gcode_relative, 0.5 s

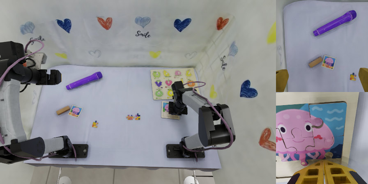R 210 -277 15, -3 0 -100, -13 -99 1, 0. L 268 352 308, 47 0 -89, 1 -100 1, 94. Camera -114 -46 907, 46 -1 -89, 0 -100 1

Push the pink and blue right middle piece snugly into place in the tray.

T1 G91 G1 X-0.6 Y0.2 Z-0.9 A-0.2 B0.5 C0.0 S0.0
